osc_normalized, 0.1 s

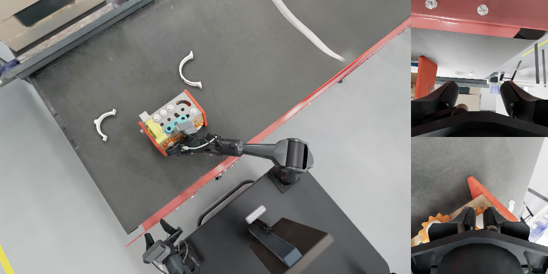R 371 30 126, 50 45 -74, 15 80 59, 10. L 170 284 111, 87 1 -49, -5 100 -6, 55. Camera 165 47 1021, 18 -15 -97, -64 -77 1

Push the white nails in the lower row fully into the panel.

[-0.020, -0.052, -0.036, -0.108, 0.001, 0.036, 0.48, -0.004, 0.002, 0.000, 0.005, -0.005, 0.000, -0.27]
